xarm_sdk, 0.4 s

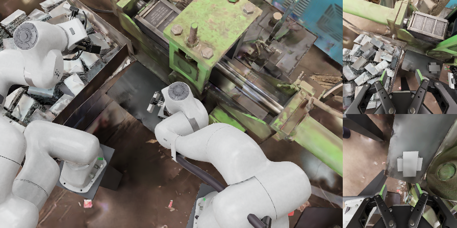R 269 -19 127, 0 -1 -100, 100 1 0, 88. L 347 363 389, 47 -2 -88, 1 -100 3, 88. Camera -65 -118 1379, 27 10 -96, 36 -93 0
right.set_servo_cartesian([268.8, -18.7, 127.1, -179.9, 0.3, 90.6])
right.set_gripper_position(850)
left.set_servo_cartesian([346.8, 363.5, 389.0, 178.3, -28.2, 1.5])
left.set_gripper_position(849)

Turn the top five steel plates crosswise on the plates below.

right.set_servo_cartesian([268.4, -20.2, 127.6, -180.0, 0.3, 90.5])
left.set_gripper_position(850)
